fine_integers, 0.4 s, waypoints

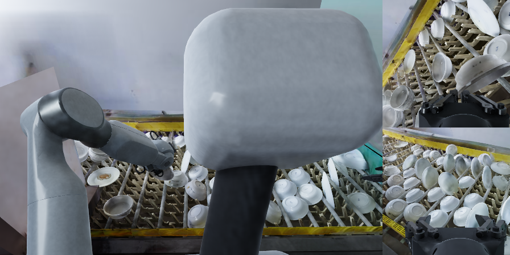R 412 -577 264, 71 38 -59, 48 -88 1, 89. L 678 174 129, 74 19 -65, -44 -60 -67, 8. Camera -171 43 727, 90 -5 -43, -5 -100 0
41173,-57660,26438,-25435,-6591,-12900,8940,67777,17439,12857,-22494,9919,-8889,819

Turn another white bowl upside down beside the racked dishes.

41173,-57660,26437,-25435,-6591,-12900,8940,62097,13804,10235,-22311,7781,-12057,0
